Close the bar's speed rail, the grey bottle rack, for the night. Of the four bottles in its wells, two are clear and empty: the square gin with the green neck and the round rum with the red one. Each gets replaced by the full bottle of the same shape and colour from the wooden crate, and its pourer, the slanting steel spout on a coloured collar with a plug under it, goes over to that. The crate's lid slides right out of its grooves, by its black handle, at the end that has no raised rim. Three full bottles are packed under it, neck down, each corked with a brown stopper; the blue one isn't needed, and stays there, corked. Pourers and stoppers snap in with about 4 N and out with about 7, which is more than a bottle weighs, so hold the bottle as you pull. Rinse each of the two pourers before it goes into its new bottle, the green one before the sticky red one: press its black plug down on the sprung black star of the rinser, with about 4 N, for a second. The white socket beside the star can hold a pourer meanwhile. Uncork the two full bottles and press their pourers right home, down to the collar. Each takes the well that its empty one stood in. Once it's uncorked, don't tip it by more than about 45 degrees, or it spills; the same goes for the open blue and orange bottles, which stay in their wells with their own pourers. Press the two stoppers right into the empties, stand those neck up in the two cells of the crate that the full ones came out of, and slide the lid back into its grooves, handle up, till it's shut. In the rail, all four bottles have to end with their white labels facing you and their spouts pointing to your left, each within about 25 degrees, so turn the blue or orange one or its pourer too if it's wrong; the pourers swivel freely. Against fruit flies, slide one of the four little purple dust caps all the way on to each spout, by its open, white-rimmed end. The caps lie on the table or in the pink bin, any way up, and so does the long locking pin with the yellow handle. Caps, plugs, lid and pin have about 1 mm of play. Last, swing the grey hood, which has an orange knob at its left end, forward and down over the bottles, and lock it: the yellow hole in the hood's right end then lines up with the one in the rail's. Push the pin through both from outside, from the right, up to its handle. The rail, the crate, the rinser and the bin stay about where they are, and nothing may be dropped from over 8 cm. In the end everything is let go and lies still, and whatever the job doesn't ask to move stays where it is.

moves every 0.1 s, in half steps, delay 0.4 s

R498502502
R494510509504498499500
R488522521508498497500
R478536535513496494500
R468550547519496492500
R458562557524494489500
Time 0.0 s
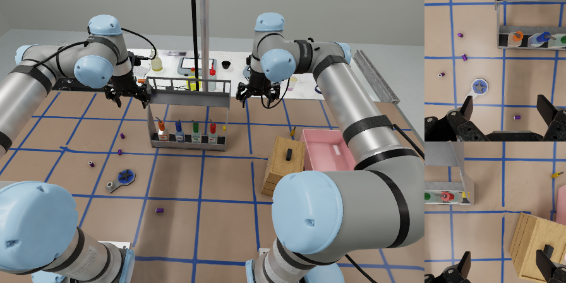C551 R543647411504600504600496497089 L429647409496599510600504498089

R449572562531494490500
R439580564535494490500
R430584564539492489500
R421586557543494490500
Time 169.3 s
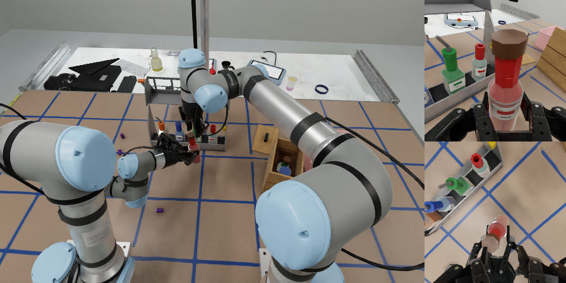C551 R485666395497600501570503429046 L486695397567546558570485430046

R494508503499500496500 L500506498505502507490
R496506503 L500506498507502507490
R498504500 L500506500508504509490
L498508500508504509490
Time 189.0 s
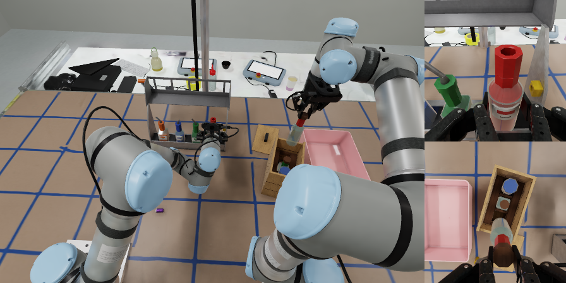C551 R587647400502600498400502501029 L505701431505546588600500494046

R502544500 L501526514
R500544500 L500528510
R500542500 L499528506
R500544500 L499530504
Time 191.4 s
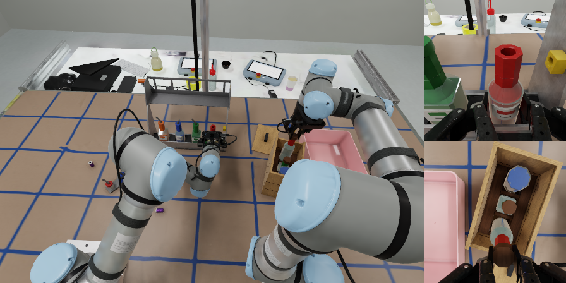C551 R587677400502600499400502501029 L506718435505546588600500494046

R500546500
R500548500
R500544500
R500546500
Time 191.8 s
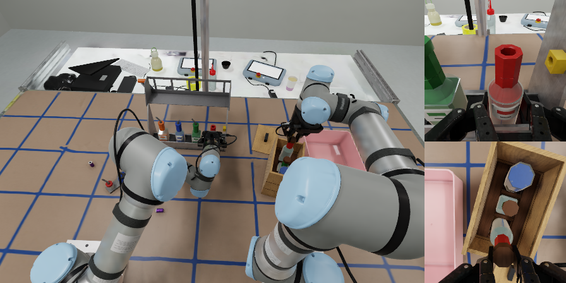C551 R587682400502600499400502501029 L506718435505546589600500494046

R500548500
R500544500
R500546500
R500548500
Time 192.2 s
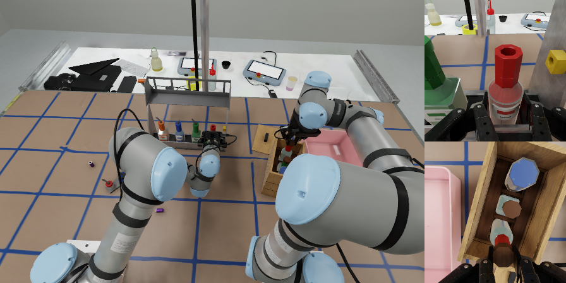C551 R587688400502600499400502501029 L506718436505546589600500494046

R500542500
R500536500
R500528500
R500520500
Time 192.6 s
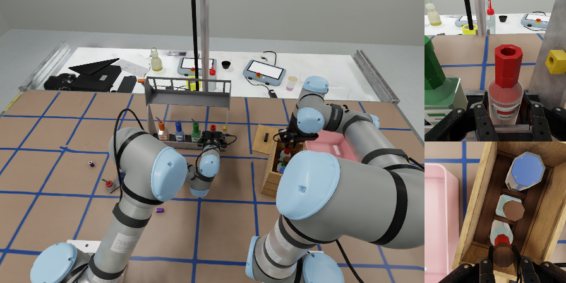C551 R587693400502600499400502501029 L506718436505546589600500494046

R500516500
R500512500
R500510500
R500506500500500500514
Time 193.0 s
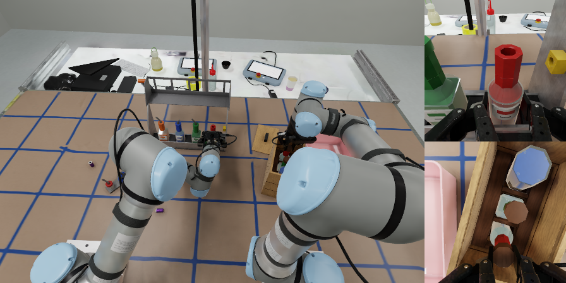C551 R587697400502600499400502501029 L506718436505546589600500494046

R500506498500500500513
R500504498500500500513
R500504498500500500513
R500504498500500500512
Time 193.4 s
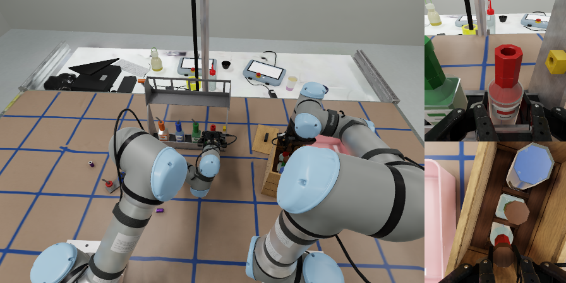C551 R587698400502600499400502501029 L506718436505546589600500494046

hold
R500488500
R500476500
R500470500
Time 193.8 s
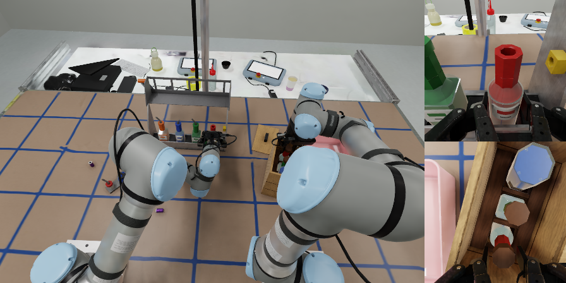C551 R587698400502600499400502501042 L506718436505546589600500494046

R500460502
R500456502
R500458502
R500456502
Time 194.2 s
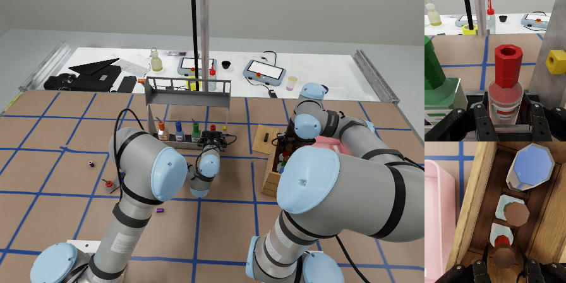C551 R587698400502600499400502501042 L506718436505546589600500494046

R500454502
R500458502
R499456506
R498458511
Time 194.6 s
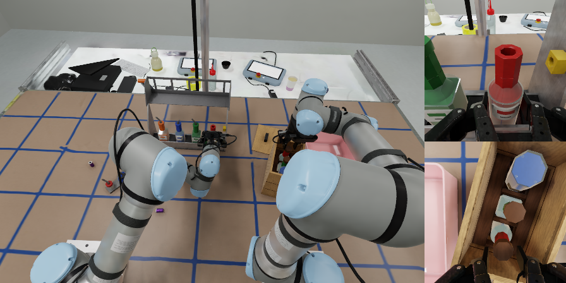C551 R587694400502600499400502501042 L506718436505546589600500494046

R498460513
R497462517
R497466519
R496470521
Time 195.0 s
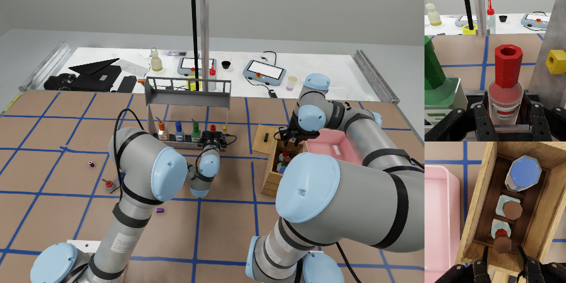C551 R587689400502600499400502501042 L506718436505546589600500494046

R496474521
R495478519
R497480517
R497482517
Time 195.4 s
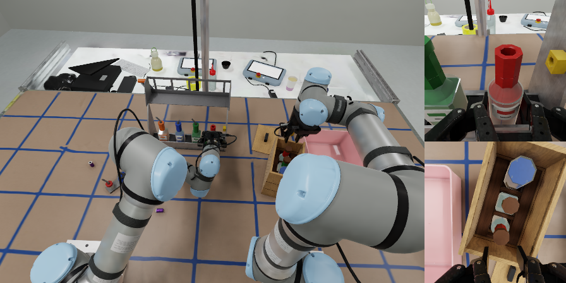C551 R587684402502600499400502501042 L506718436505546589600500494046

R497482515
R499484514
R498486513
R498488511
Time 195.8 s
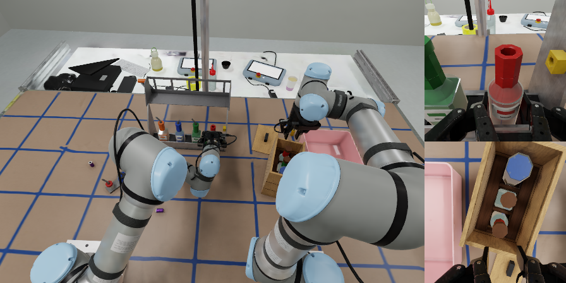C551 R586682404502600499400502501042 L506718436505546589600500494046

R498488511
R498490509
R499490508
R499492506
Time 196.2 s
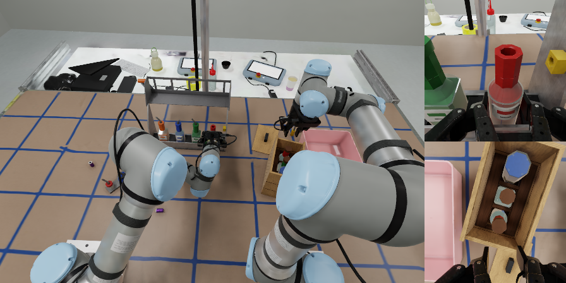C551 R586680405502600499400502501042 L506718436505546589600500494046

R499492506
R499492506
R499492506
R499492506
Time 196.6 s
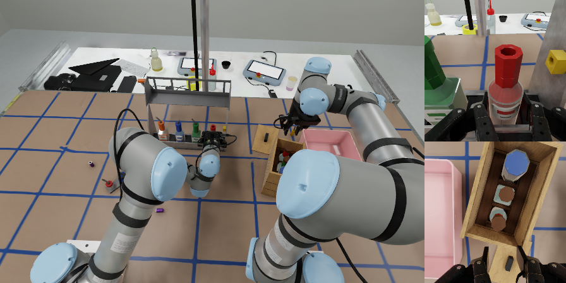C551 R586679407502600499400502501042 L506718436505546589600500494046

R499494506
R499494506
R499494506
R499492506
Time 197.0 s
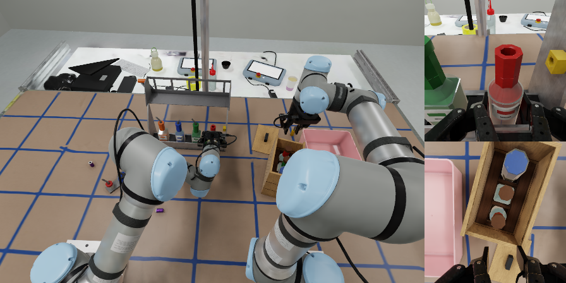C551 R586678407502600499400502501042 L506718436505546589600500494046

R499492506
R499494506
R499496504
R499498504
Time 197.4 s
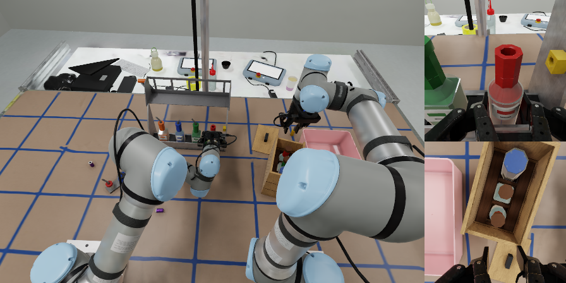C551 R586677408502600499400502501042 L506718436505546589600500494046

hold
hold
hold
hold
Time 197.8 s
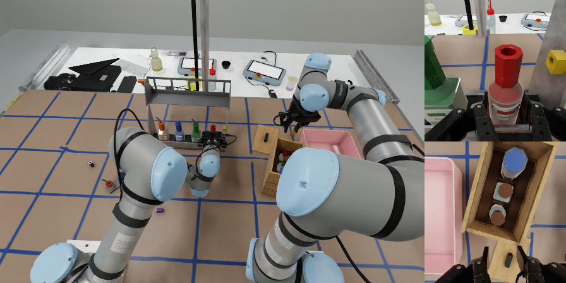C551 R586676408502600499400502501042 L506718436505546589600500494046

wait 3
R500510512500502500500
R498540545500508500500
R495584593502518500500
R487636639502528500500
R477688673502536502500
R478660642502530502500
R470686646502534502500
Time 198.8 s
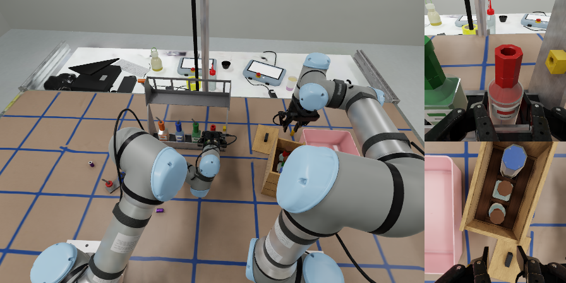C551 R585678411502600499400502502042 L506718436505546589600500494046

R462698637502534502500
R458702626502532502500
R462674601502528502500
R472624566500518502500
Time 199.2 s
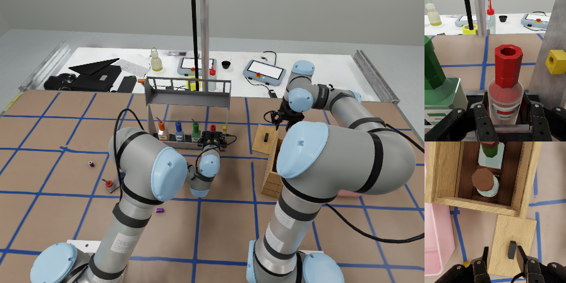C551 R584693426501600499401502513042 L506718436505546589600500494046

R483576538500512502500
R491540520
R496520509
R497508505
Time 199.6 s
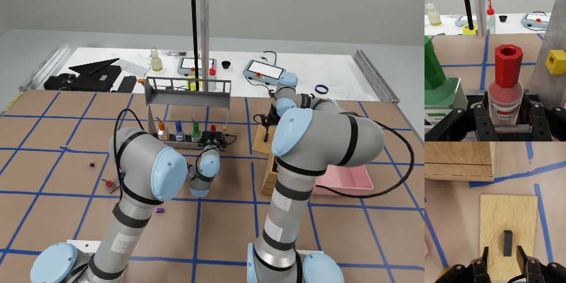C551 R579718443501600500404501528042 L506718436505546589600500494046

R498504502
hold
hold
hold
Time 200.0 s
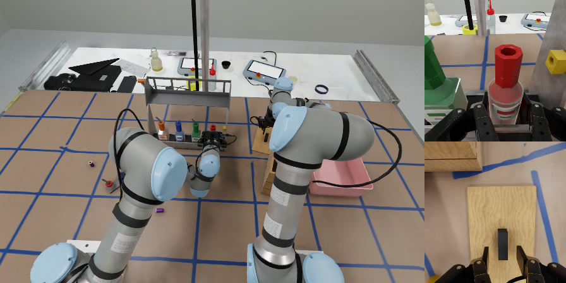C551 R578725446500600500405500531042 L506718436505546589600500494046

hold
R500508500500498500494 L500500500500500500514
R500518500500498500494 L500500500500500500512
R500528500500498500494 L500500500500500500512
R500538500 L500500500500500500512
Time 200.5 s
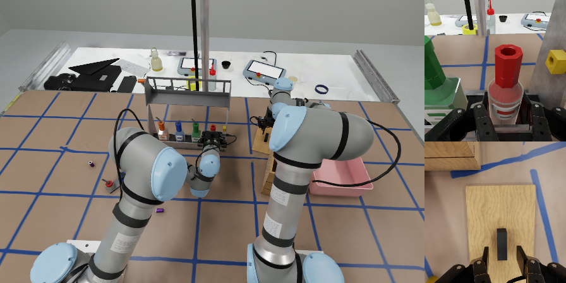C551 R577726447500600500405500532042 L506718436505546589600500494046

R500542498 L500500500500500500512
R500542498
R500536498 L499492492
R500530498 L499484482
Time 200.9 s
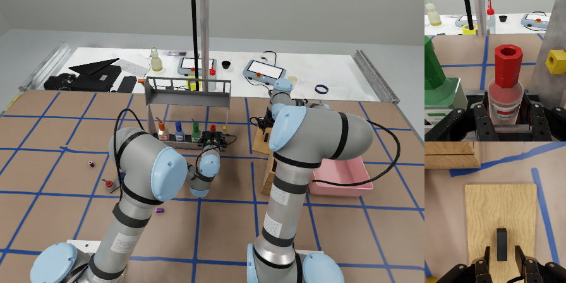C551 R578727447500600500405500531037 L506718436505546589600500494053

R500522498 L498474476
R500516498 L498470470
R500510498 L498466468
R499508496 L498466466
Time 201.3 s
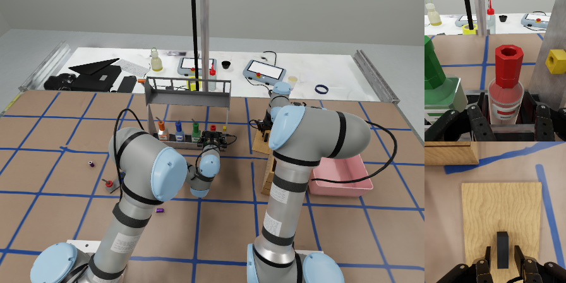C551 R578732447500600500405500531036 L506718435505546588600500494057

R499504496500500500464 L498466466
R500502498500500500464 L498466466
R500500498500500500464 L496464466
L494464469
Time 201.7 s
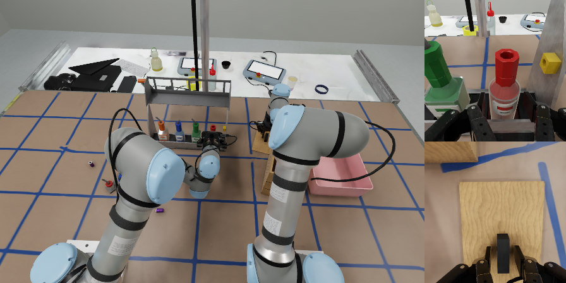C551 R578734447500600500405500531036 L505715432505546588600500494057

R500498500500500500475 L489464472
R500498500500500500484 L485462474
R500498500500500500484 L480464477
R500498500500500500484 L476462482
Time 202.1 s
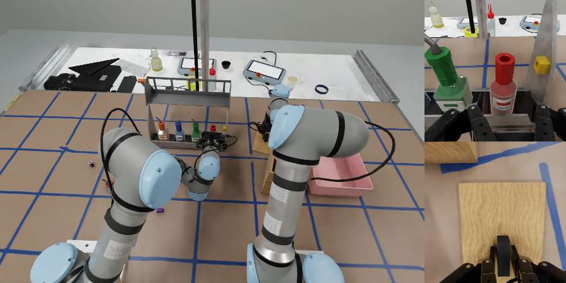C551 R577735447500600500405500531021 L505711428505546588600500494057

L473464485
L471464487
L478472490
L478474490
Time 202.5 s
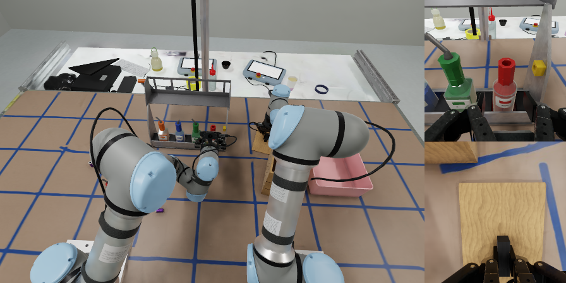C551 R577735447500600500405500531017 L503706425505546589600500494057

L480476491
L480478493
L480478493
L482478493
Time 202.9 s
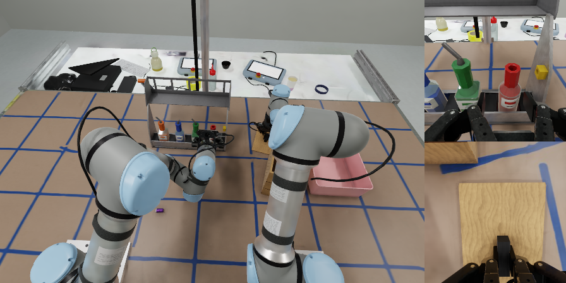C551 R577735447500600500405500531017 L501703423505546589600500494057

L482480493
L485482495
L487484494
L487484494
